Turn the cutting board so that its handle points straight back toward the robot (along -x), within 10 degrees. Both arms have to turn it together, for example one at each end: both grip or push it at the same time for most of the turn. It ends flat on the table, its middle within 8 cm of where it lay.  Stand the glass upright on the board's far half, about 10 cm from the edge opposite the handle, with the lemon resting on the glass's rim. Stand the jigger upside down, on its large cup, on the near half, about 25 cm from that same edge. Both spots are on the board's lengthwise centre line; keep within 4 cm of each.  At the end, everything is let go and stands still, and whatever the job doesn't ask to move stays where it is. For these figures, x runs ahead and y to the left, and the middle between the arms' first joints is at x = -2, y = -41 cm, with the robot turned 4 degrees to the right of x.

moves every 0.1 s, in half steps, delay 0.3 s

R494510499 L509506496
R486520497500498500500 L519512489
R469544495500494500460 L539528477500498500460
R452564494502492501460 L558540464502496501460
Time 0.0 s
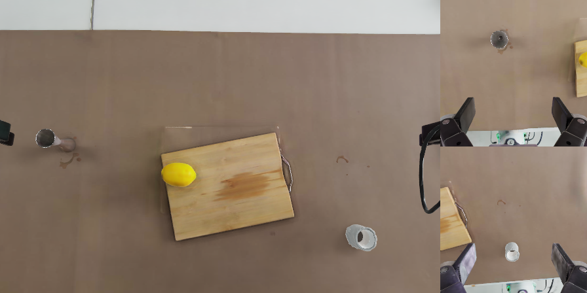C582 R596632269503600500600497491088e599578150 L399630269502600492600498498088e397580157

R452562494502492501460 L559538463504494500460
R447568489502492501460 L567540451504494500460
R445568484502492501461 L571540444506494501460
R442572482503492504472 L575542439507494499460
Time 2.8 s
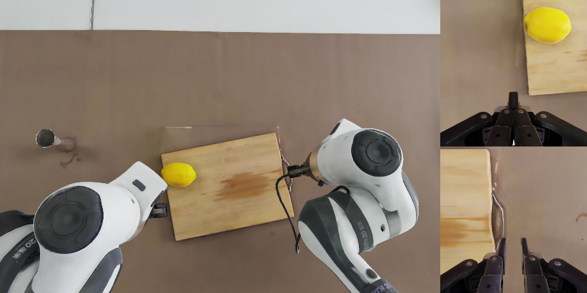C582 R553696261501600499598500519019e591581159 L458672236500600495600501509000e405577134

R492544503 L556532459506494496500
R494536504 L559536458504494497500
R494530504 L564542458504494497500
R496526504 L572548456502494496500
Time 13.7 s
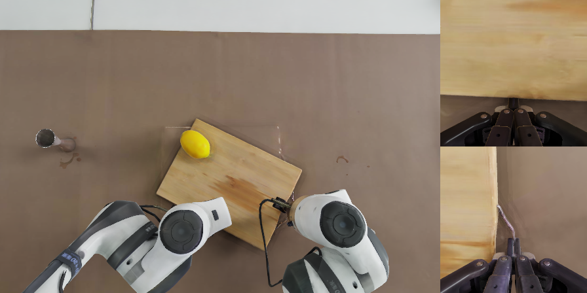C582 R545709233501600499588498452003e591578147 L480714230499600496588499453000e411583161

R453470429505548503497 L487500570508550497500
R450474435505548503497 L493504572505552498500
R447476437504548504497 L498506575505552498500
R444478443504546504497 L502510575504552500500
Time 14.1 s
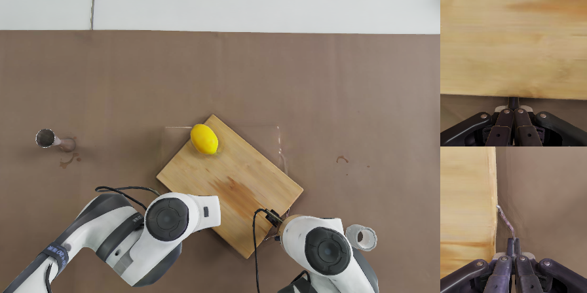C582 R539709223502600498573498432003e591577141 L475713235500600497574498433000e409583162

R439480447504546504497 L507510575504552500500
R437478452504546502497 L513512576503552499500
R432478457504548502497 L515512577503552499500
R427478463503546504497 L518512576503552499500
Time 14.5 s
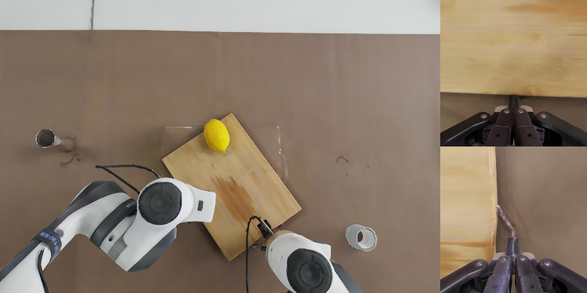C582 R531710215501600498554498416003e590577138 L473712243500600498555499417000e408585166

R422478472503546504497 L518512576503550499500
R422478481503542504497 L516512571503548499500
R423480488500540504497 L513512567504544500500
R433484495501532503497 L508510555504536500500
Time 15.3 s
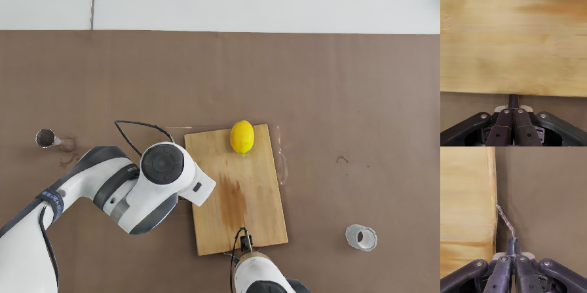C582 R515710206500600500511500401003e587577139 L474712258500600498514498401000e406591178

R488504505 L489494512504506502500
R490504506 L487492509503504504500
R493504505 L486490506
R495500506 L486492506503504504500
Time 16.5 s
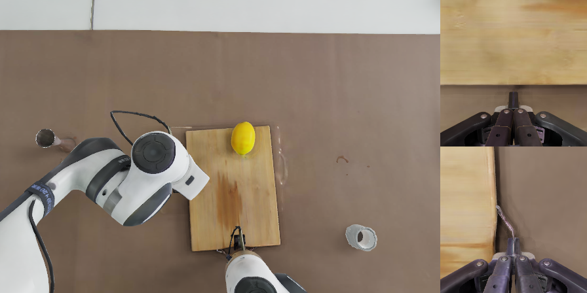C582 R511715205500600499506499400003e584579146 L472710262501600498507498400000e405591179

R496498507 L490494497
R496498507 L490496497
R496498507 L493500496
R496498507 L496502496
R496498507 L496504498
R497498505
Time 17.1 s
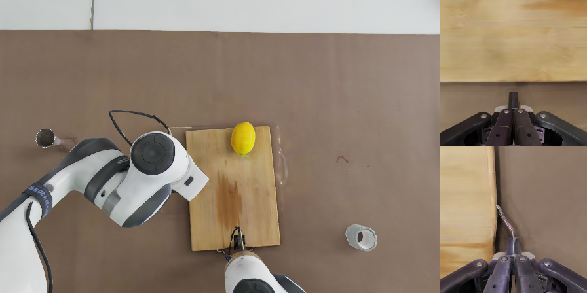C582 R511715205500600500506500400003e584579146 L471708262501600499506499400000e405590178

R499498506
R500498504 L502502505
R500498504 L502500505
R500498504 L502500505
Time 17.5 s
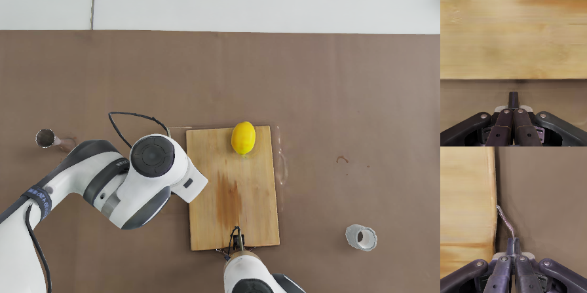C582 R510715206500600500505500400003e584579146 L471708261500600499505499400000e405590177

R500498504 L503500504
R500498504 L503500504
R500498504 L501502503
R503498504
R503498504
hold
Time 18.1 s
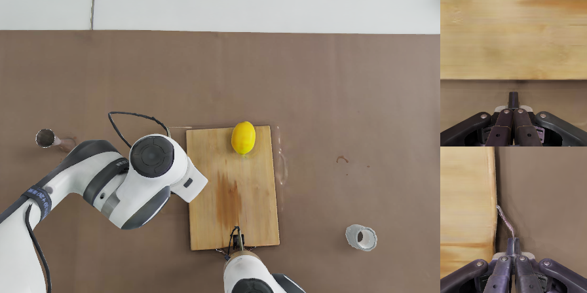C582 R510715206500600500505500400003e584579146 L471708262500600500506500400000e405590177

R504498500
R503498499
R503498499
R504498497500498500514 L502490501
R504498497500498500512 L502478501
R504494496500498500512 L505452503500498500540
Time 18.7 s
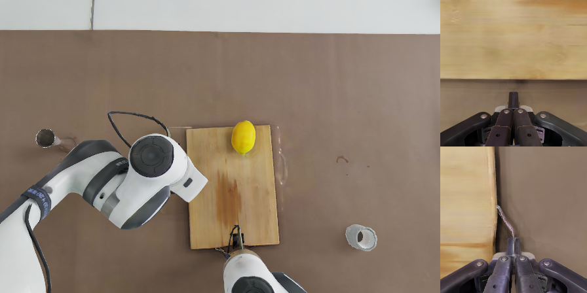C582 R510715206500600500505500400003e584579147 L471708262500600500506500400000e405590177

R505494491 L510426503501494498540
R505478489 L521418502502482496540
R505464487 L534418499504472493540
R513434488498500499540 L546438498505460491540
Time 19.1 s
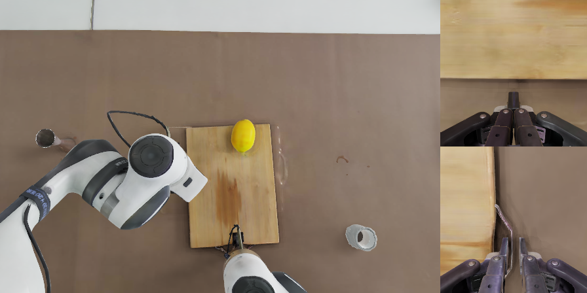C582 R510715207499600500506501400015e584579147 L471707263500600501506501400008e405589176

R520408488497500501540 L556460499505452487540
R523420485498500499540 L547480495501462489535
R547426483497498501540 L550488498502462487523
R568438481496494504540 L550490503502460487510
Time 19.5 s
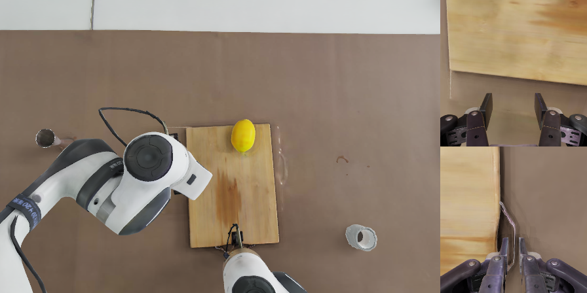C582 R510711208499600500507501400021e585578145 L474697265502600506518505402059e406587172

R571454480495494506537 L546492506504462488500
R588466482495494506525 L546492506504464488500
R596478479494492508513 L544494506504466488500
R603484478493490510500 L545494509504464488500
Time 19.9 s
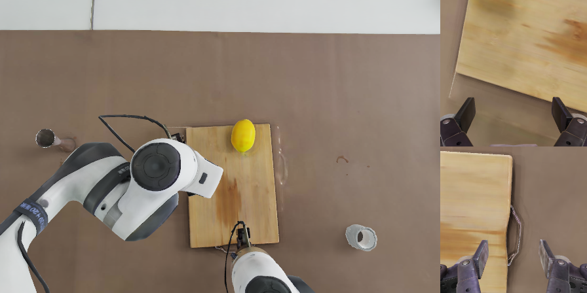C582 R514701210497600500511501401069e588577136 L480695265506599510536507407088e407587171

R582488474494492508500 L535496506502472492500
R581488472495492511500 L534498508504472493500
R581488472494490513500 L537498512504470493500
R590486473493488514500 L540498514506466492500
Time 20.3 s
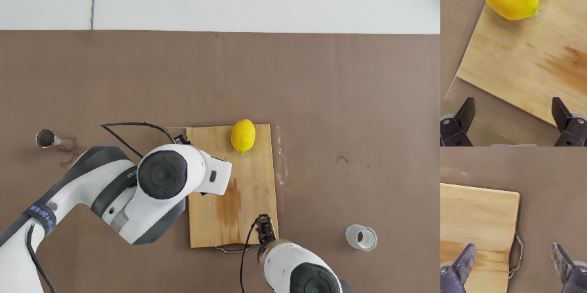C582 R527698214494600499517500402088e592576130 L486693266509599514550507414088e408587171

R574486473492492512500 L535498511504472496500
R574486473494492513500 L537500512505472494500
R574486473494490513500 L539500515504470493500
R582486474493488514500 L542498519505466491500
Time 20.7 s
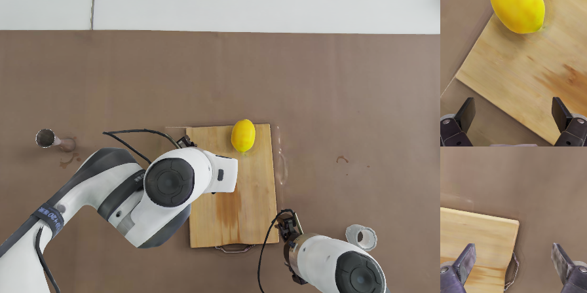C582 R539698216490599497524499403088e596576125 L490692267511598518562508422088e409587171

R565488472493492514500 L537500516504472493500
R566486475492492516500 L540502518504472493500
R566486475492490516500 L542504519504470493500
R574486477491488518500 L547504522505466491500
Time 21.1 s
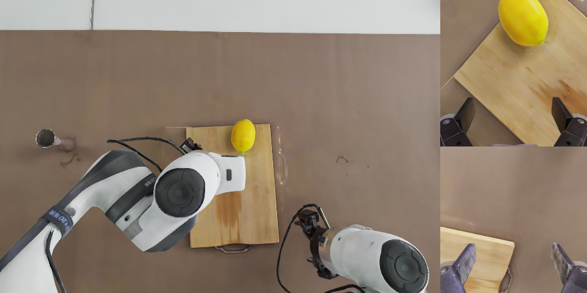C582 R552697218487599495531499405088e599577123 L494691267511597523572508431088e411587170

R557488475493490514500 L542506519504474493500
R559488476493490514500 L544506520504472493500
R561486477493488514500 L545506523505470491500
R570484481492486516500 L548506524505466491500
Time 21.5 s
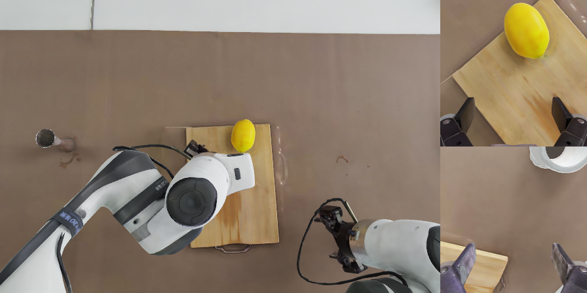C582 R564696220483598491537498407088e601577122 L497690268511596527581507442088e413588170

R556484481494488513500 L543508522504474493500
R561482486494488513500 L544508520504472493500
R562484489492486512500 L543508522505470491500
R567484491491484513500 L545506523505468491500
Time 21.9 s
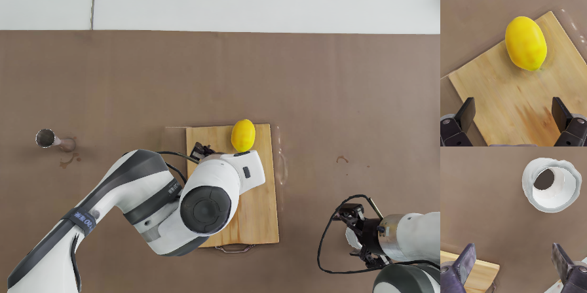C582 R576695221478597489542499409088e602577122 L502689270510594532588506454088e415589171

R554488491490488511500 L541506521504472493500
R547498495490488511500 L538512522504476493500
R537506494490488511500 L533516523503478495500
R530510495489488508500 L531520522502478496500
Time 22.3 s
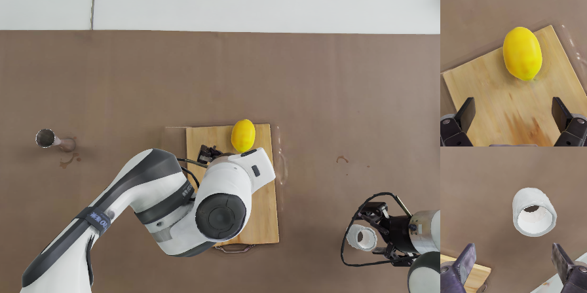C582 R588693221474596487548501412088e604577122 L506689271509593536594504466088e417590172

R526510493489490508500 L529520522502480496500
R517508493489492508500 L528520521502484496500
R509510491490494506500 L523522521501486498500
R502512487490494506500 L519524521501488498500
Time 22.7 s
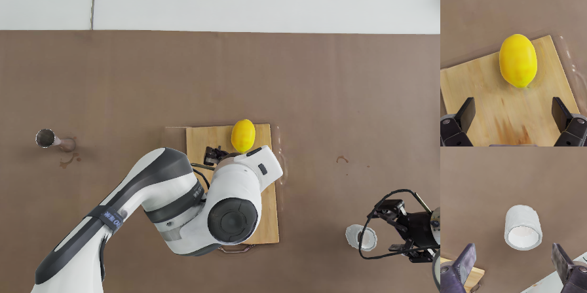C582 R596693223472595485553502415088e605576126 L509689272509592538597501475088e420591173

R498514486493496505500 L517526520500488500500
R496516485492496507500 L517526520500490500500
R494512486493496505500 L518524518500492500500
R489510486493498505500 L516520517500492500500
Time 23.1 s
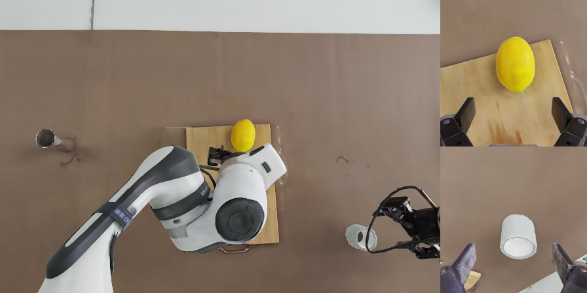C582 R600695224471594483555501416088e605576130 L511691273508592539598500479088e421592174

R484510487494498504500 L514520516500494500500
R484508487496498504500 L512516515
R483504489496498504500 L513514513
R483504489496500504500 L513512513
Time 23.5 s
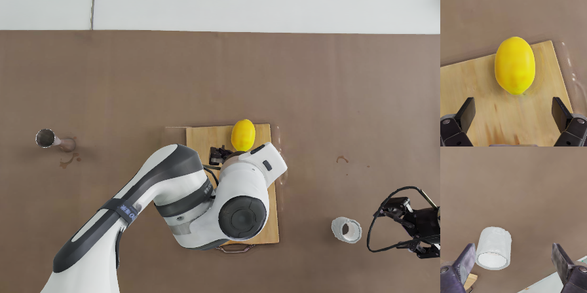C582 R601697223471594481556501417088e605576131 L512693274508592539598500481088e422594176

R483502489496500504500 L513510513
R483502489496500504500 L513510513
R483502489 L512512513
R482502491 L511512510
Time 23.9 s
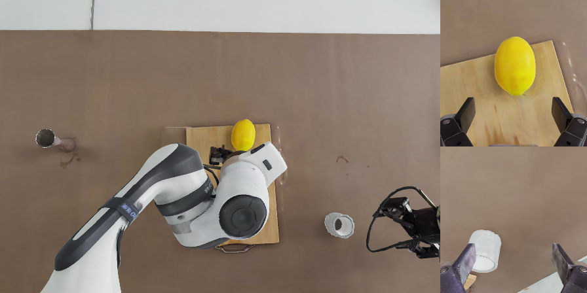C582 R601697223471594481556501417088e605576132 L512693274507592539598500481088e422594176

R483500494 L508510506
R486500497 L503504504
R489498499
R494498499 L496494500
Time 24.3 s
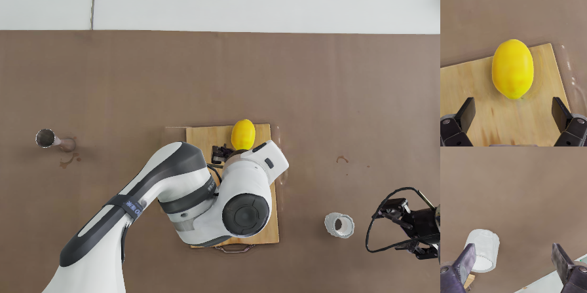C582 R601697222470593479557499418088e605576132 L513695275507591540598500482088e423595177

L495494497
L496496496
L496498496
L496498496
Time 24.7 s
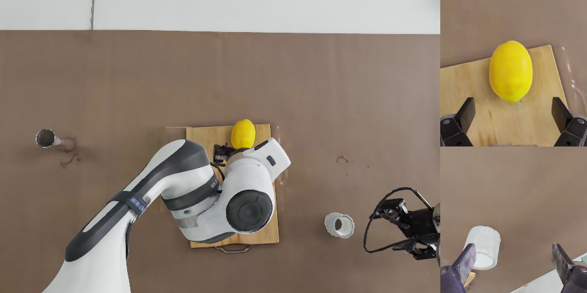C582 R599697222469593479557500418088e605576132 L514695276507592540599500483088e424596178

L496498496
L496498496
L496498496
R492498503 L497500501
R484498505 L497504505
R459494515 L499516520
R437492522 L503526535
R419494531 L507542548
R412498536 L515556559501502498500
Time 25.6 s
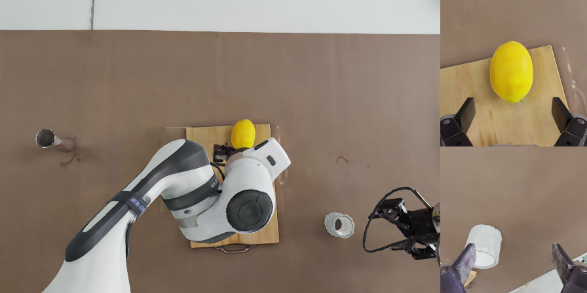C582 R598697222468592479556500417088e605576132 L514695276506592540599500483088e424596178

R423516533 L521566560
R437536527 L528570556
R455556518 L530562547500504496500
R469570509 L529550539
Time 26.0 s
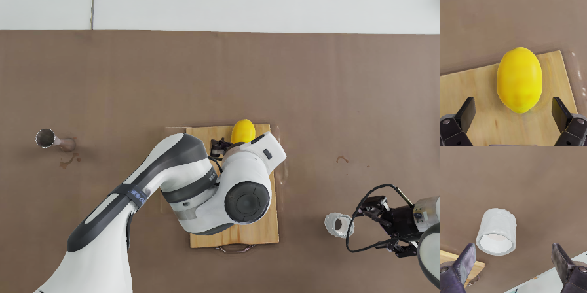C582 R586696223467592478557501418088e604576133 L512699280505591540599502484088e425599181

R479572503 L525532530
R483566498 L521518524
R488548501 L517508520
R492532503 L514504516
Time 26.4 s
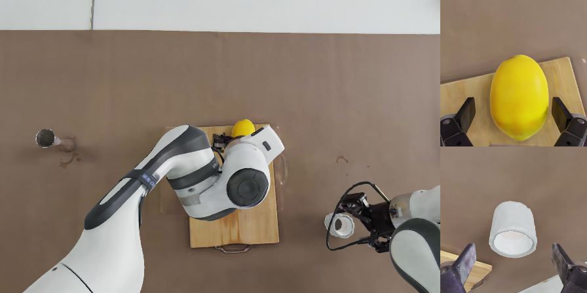C582 R578702225468592478557500418088e603576138 L513707285505592540599502484088e427604186

R500510509505498498460 L511500510502504496460
R508494511505498498460 L507496504501504498460
R508492511504498500460 L506496501501504498460
R508492511504498500460 L504498502501504498460
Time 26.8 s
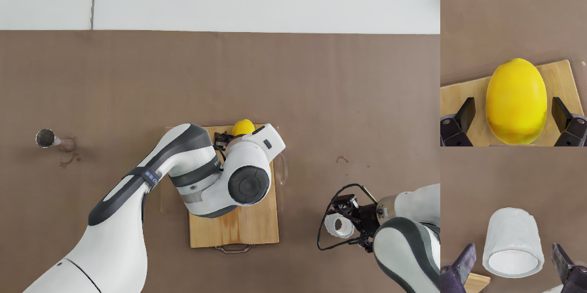C582 R577709223468592477556499417088e601576142 L514708286505592540599501484088e428606187

R508492511504498500460 L504498502501504498460
R508492511504498500460 L504498502501502498460
R508492511504498500460 L504498502501502498460
R508492511
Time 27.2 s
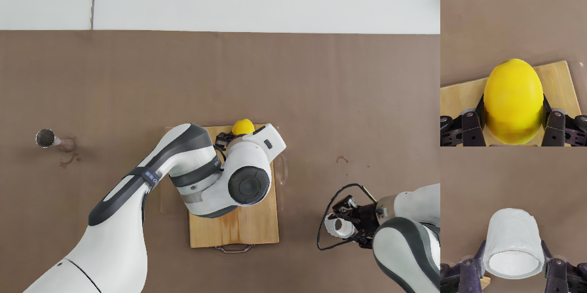C582 R577709224468592477556499417059e601577142 L514708286506591540599501484060e428606187

R507494508
R504496504
hold
R501488498 L498492499
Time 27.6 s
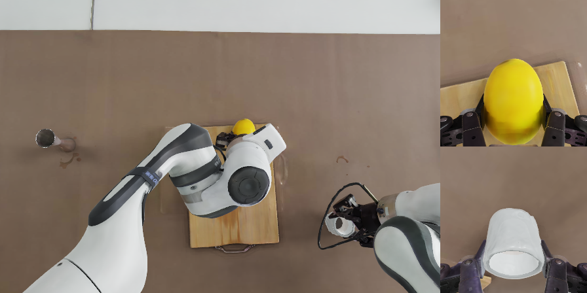C582 R577708225468592478556500417059e601576142 L515707286506591540599500483060e428606187

R499480497 L498482499
R496452498 L496454498498502499490
R495428497 L495424497
R476418508497506496490 L476406486497510501490
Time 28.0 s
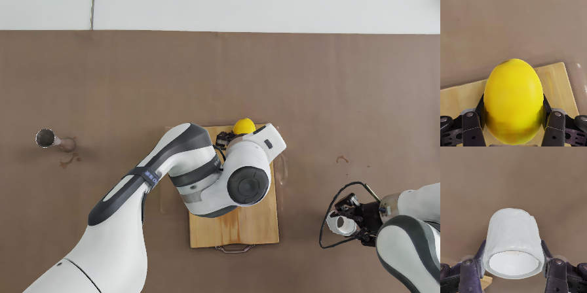C582 R578708225468592479556501417059e601576142 L515707286507591541598500483060e428605186

R460416518497514496490 L456398471496516500490
R439442528496520494490 L431418454493522501490
R427468535496522496490 L410444439493528501490
R415488540493524496490 L399466429493530501490
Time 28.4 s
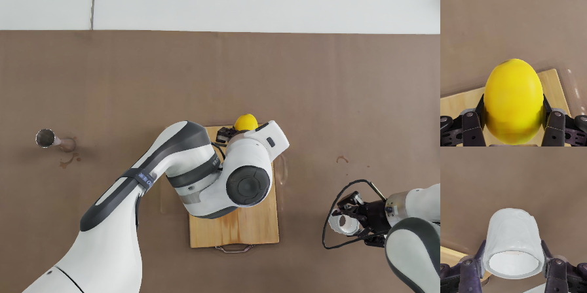C582 R575699227467592481555503417059e602576137 L515698288509590542598501478060e426603184

R433500531494518499490 L422484436494522499490
R428510540494520499490 L422490434494522499490
R423516546493522501490 L424488433494524499490
R409518555493526501490 L417486429494530499490
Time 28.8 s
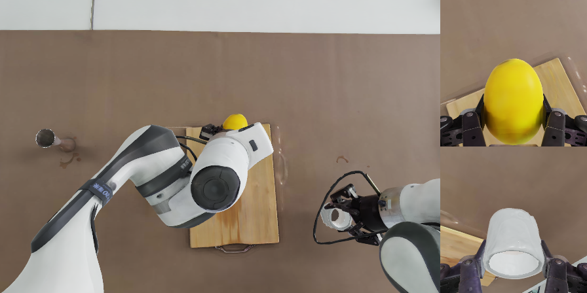C582 R567691232467593485548502412059e601576135 L505689284514591540594501465060e418594178

R422520548494522499490 L425486440496522500490
R417520550496522500490 L421484440497524501490
R413520552496524500490 L421482435500526500490
R406516558495526502490 L416482431500530500490
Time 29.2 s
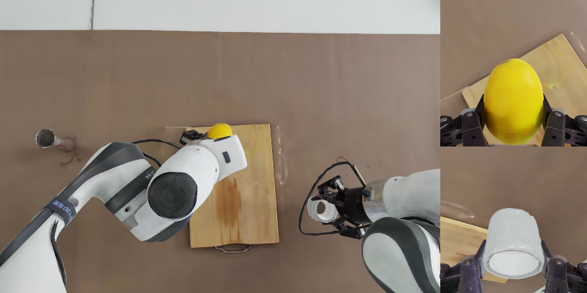C582 R558691237466593488539502408059e599576139 L495688278519591536588500452060e411588172

R420516547495522502490 L427484441500522500490
R417516550495522502490 L431486445501522503490
R413518552495524502490 L443488449501524503490
R404518557495526502490 L448488452499530502490
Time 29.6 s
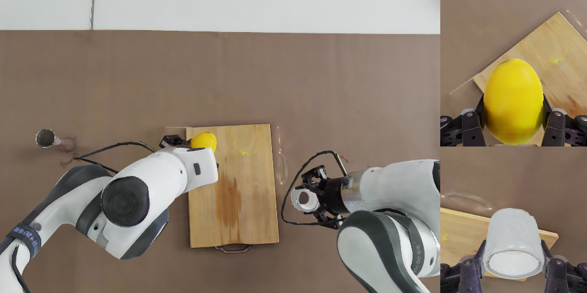C582 R547691243465593491530502405059e596577145 L485685273525591532580499440060e407583163

R418518548495520502490 L459492457499522502490
R413520548495522502490 L469496464497524501490
R411520552495524502490 L480496468497526501490
R404520557495526502490 L486498470496530500490
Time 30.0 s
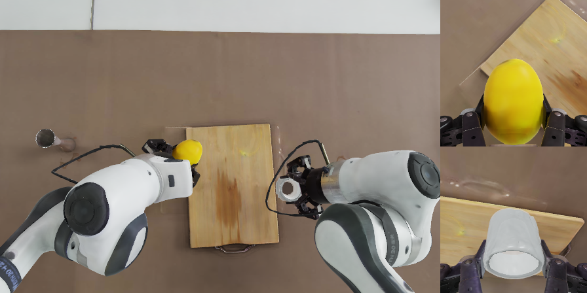C582 R537691250464593495520503402059e594578150 L477683268529591530571501430060e407580155

R416520547495522502490 L488498474496524500490
R413522548496522500490 L493498479496524500490
R411524552496522500490 L498494481496528498490
R404524557496524500490 L503492481496532498490
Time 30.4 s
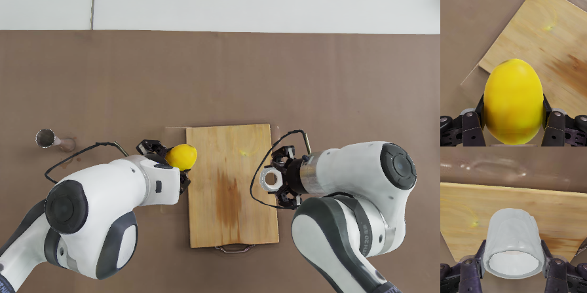C582 R527691256463593498511502401059e590580156 L474683266532591526560502420060e406579152

R423524546496520498490 L503490486495524497490
R430538545496518496490 L505490487495524497490
R438546543496516496490 L508492488496524496490
R443548538497516496490 L510494489496522496490
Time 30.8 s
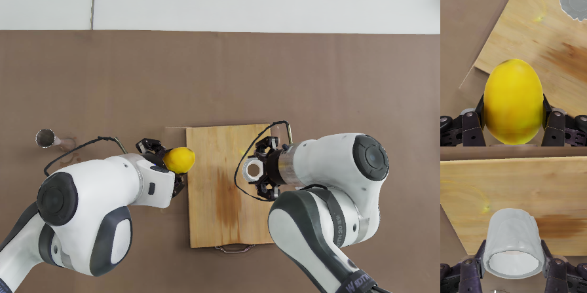C582 R516690262461592501500502400059e587582162 L472684265534592522549503413060e406579152

R453556530497512496490 L509496491494516495490
R466560523498508495490 L511496492494512495490
R475558514498506495490 L513498493495508493490
R480552512498504495490 L514498494495506493490
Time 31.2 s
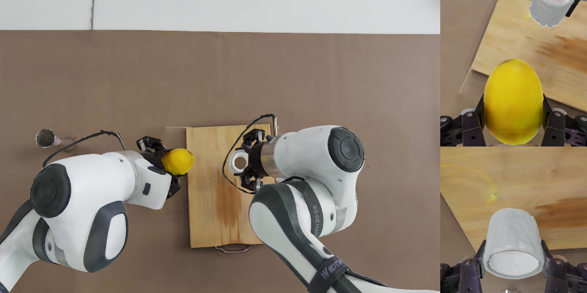C582 R509693267461592503493501400059e583585167 L472683264535592518539503408060e406579152

R482544509498504495490 L514500494495506493490
R483540507 L513500493494504495490
R484538505 L511500496494502495490
R484540505 L510500498
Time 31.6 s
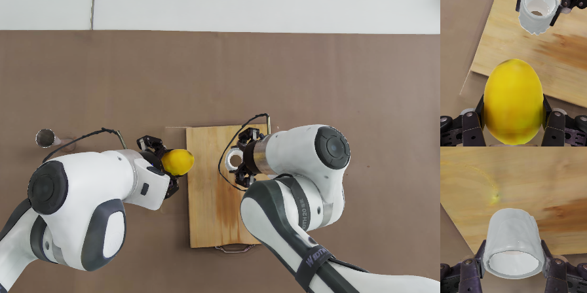C582 R507699268461592504491501400059e581588171 L472683264536592517535503406060e406579152

R484540505 L509502500
R485538504 L506504501
R485534504 L504504500
R485530504
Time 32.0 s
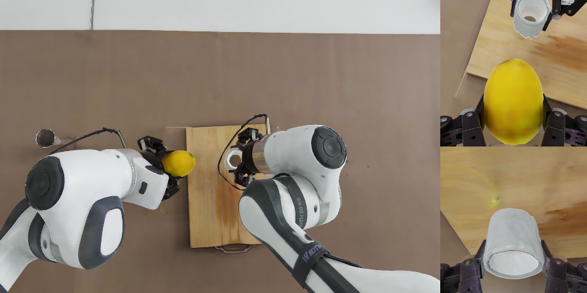C582 R507701269461592504491500400059e580589172 L472682263538592514534500406060e406580152

R485526504
R485524504
R485524504
R485522504
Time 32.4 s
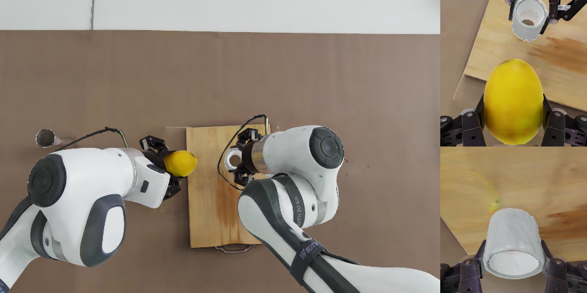C582 R507702269462592504491500400059e580589173 L473683263538591513534499406060e406580153

R491518504
R496510504
R503502504
R505496503
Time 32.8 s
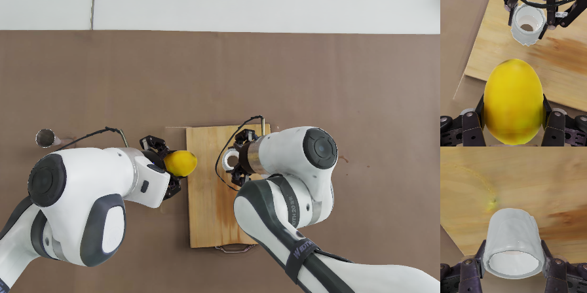C582 R505705269462593504490500400059e579590174 L473683263538591513534499406060e406580153

R507496499
R504496497
R503498495
R501496494
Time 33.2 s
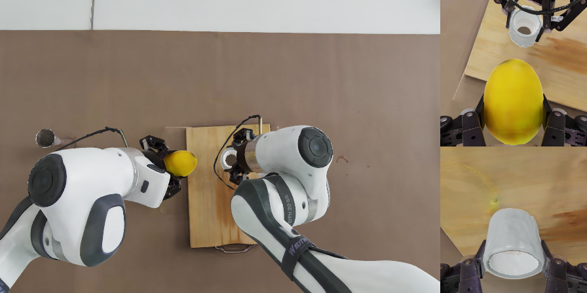C582 R504706270463593504490500401059e578591175 L473683263538591513534499406060e406580153

R501496494
R503496495
R503498495
R504496496
R503496495500500500529
R503496495500500500529
R503496495500500500529
R503498495500500500523
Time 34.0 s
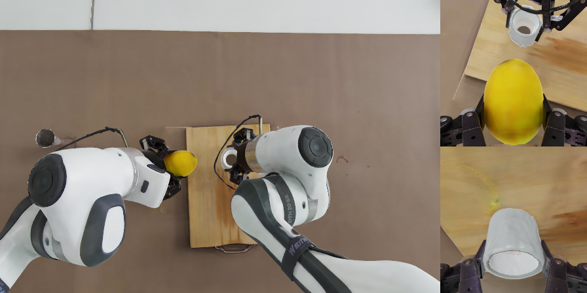C582 R504706270463593504490500401059e578591175 L473683263538591513534499406060e406580153

R503500495500500500512
R503502495
R503504495
R503502495
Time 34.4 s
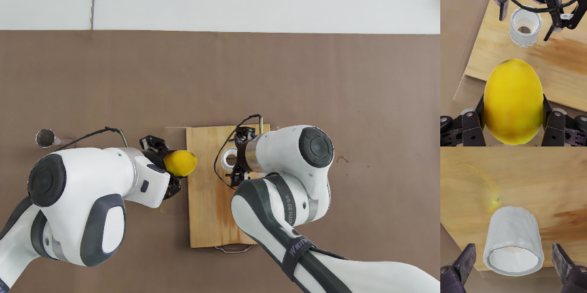C582 R504705270463593504490501401088e578591175 L473683264538591513534499406060e406580153

hold
hold
hold
hold
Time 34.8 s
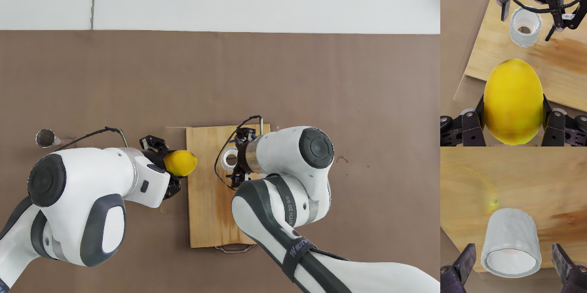C582 R505706269463593504490500401088e578591174 L473683264538591513534499406060e406580153

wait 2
R501494503
R504488502 L500500500
R513466500 L514502503
R523446498 L530504504
R538426492 L555506510
